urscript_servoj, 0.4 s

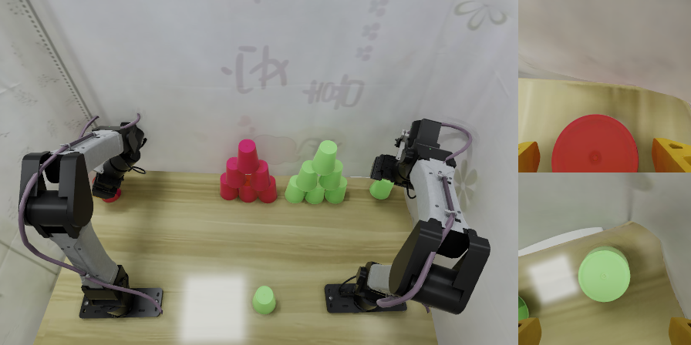R joints -20 75 56 -46 0 -1, 288 -413 133, 41 -14 -90, -33 -94 0, 73. L joints -2 106 69 -56 -43 -94, 322 412 79, 0 69 -72, 100 1 1, 63. Camera -155 -40 860, 54 -1 -84, -2 -100 0
servoj([-0.3549, 1.3034, 0.9735, -0.7956, -0.0014, -0.0110]) # right
rq_move(56) # right
servoj([-0.0404, 1.8440, 1.2092, -0.9750, -0.7490, -1.6326]) # left
rq_move(84) # left

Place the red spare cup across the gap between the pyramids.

rq_move(54) # right
servoj([-0.0404, 1.8439, 1.2092, -0.9750, -0.7500, -1.6256]) # left
rq_move(107) # left
